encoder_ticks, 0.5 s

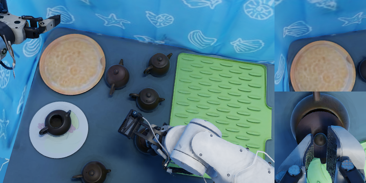R joints -33 -49 13 -111 -35 -1 65, 340 -34 89, 15 40 -91, 94 -34 0, 13. L joints 63 -68 -93 -116 59 3 -73, 547 285 335, 85 -15 -50, -15 -99 5, 120. Camera 214 -18 920, 29 5 -95, 17 -98 0
1677,1487,2193,784,1652,2031,2782,13,2763,1279,993,734,2720,2083,1221,120

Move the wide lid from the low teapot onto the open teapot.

1671,1476,2186,802,1642,2030,2771,6,2763,1279,993,734,2720,2083,1221,120
